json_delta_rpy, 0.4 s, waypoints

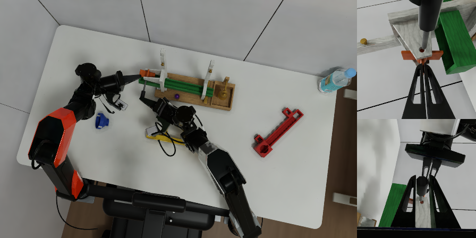R 368 131 129, 28 96 -3, 1 3 100, 13. L 444 170 138, 52 -83 -22, 0 26 -97, 3. Camera 163 -35 1047, 17 3 -98, 21 -98 1

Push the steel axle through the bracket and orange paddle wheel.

{"right": {"position": {"x": 3.3, "y": -0.5, "z": 0.5}, "rotation": {"roll": 0.1, "pitch": -0.2, "yaw": -0.1}, "grip": 0.00}, "left": {"position": {"x": -0.1, "y": -0.1, "z": 0.0}, "grip": 0.00}}
